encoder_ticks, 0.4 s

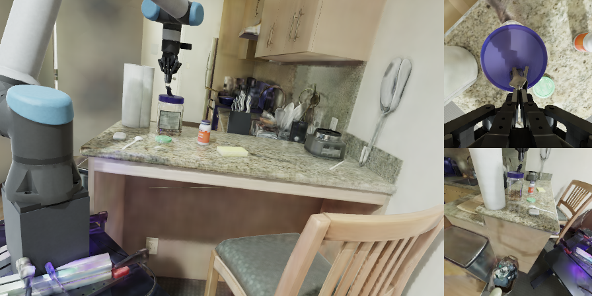R joints -164 -70 81 -101 -90 13, 571 301 252, 1 1 -100, 5 -100 0, 3. Camera -202 -661 346, 75 59 -29, 65 -75 15
179,1248,2965,897,1026,2192,3

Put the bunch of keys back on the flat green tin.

95,1075,3095,842,1100,2118,0
